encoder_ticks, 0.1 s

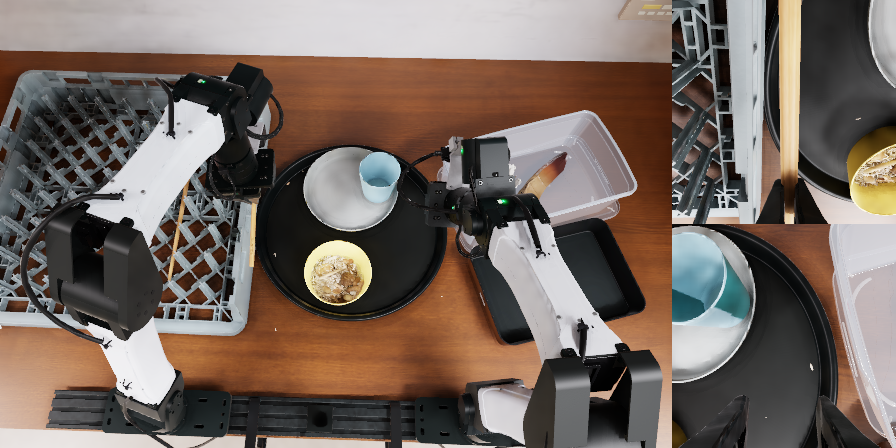R joints 7 78 53 -32 -6 8, 339 -188 143, 51 18 -84, 8 -98 -16, 35. L joints -18 109 96 -78 4 -22, 332 125 154, -4 -7 -100, 6 -100 6, 6. Camera -47 -32 912, 40 2 -92, 3 -100 -1
2132,2936,2648,1682,1976,2141,35,1842,3283,3137,1165,2088,1796,6

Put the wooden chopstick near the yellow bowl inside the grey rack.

2212,2873,2591,1718,1960,2126,34,1904,3239,3110,1151,2068,1886,0
